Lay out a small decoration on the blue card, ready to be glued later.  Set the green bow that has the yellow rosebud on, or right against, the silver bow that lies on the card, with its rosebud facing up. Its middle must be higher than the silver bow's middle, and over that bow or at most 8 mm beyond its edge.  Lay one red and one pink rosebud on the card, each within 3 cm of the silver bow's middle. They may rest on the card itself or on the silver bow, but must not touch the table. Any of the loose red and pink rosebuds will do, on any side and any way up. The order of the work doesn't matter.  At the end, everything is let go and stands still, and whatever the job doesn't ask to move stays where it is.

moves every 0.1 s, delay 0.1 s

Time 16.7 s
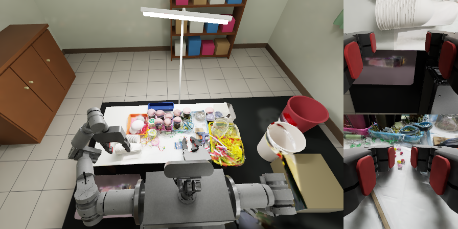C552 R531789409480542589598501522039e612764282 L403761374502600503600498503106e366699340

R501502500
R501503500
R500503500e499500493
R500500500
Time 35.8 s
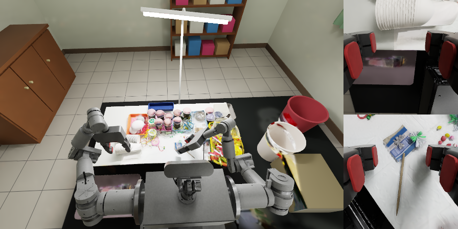C552 R519784393455587519560514579106e594742336 L403761374502600503600498503106e366699340

R504488503505507502460
R509492505510512503460
R510498504511513503478
R512499504512513503487
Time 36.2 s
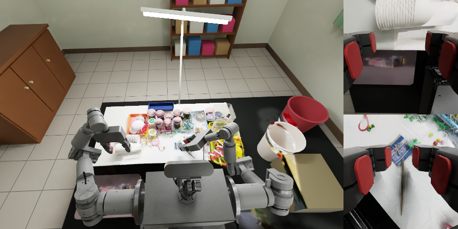C552 R520779394454582535570509571028e595747329 L403761374502600503600498503106e366699340

R512500505512514504518
R511502505511513503500e517524461
R507503502506508502508e513513479
R506504502506507502509
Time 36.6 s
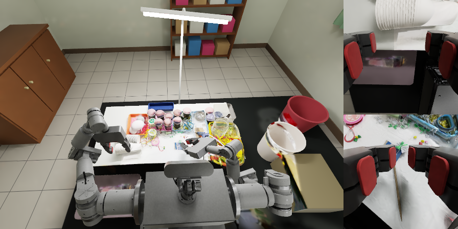C552 R524779396458573554580503559048e601757314 L403761374502600503600498503106e366699340

R508504504508509502500
R507504503507508502500
R507505502506508502510
R506505502506508502508
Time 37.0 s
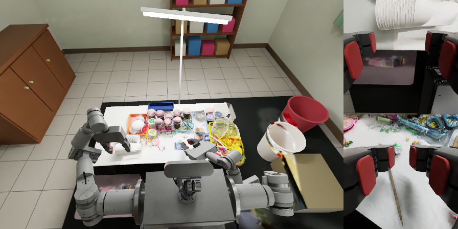C552 R528781399463565566588500548048e601760297 L403761374502600503600498503106e366699340

R506505501506507502500e441488392
R506504500505506502500e470488425
R504504500505506502508
R504504501505505501500
